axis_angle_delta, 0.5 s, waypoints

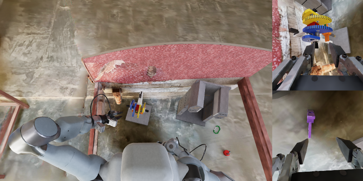R 164 -173 152, 13 10 -99, 56 81 15, 61. L 351 127 465, 37 -66 -65, -72 24 -66, 30. Camera 53 30 1549, 40 -1 -91, -1 -100 0

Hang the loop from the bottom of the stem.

right position: -3.4 0.1 -7.7; rotation: -0.19 0.78 -0.59 14.3; gripper: 6.2
left position: 0.0 0.0 0.0; gripper: 3.1
